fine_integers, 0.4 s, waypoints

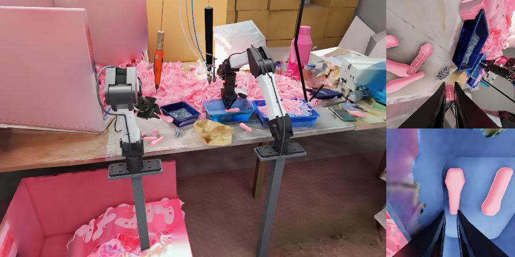R 431 -207 30, 4 2 -100, -100 -3 -4, 22. L 250 190 106, 36 -59 -72, 55 -49 67, 17. Camera -950 274 727, 85 -18 -50, -20 -98 0
43069,-20698,2954,-22246,21603,-200,2214,24991,18975,10604,22151,8853,1550,1720

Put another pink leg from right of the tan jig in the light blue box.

40541,-16180,10787,-22864,14124,-1114,2160,23827,9067,15495,20008,-1408,4866,0
